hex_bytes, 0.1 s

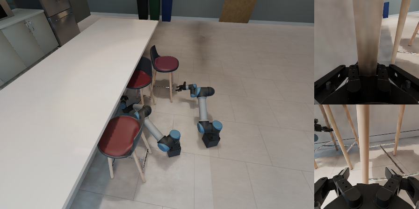R 293 1475 1798, -91 35 24, 29 9 95, 84. L -475 1471 1610, -13 30 94, 99 14 9, 15. Camera 1746, 0 71 70, 100 0 0

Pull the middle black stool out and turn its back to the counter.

8008008008008008000108017FD7E5800800800D2A
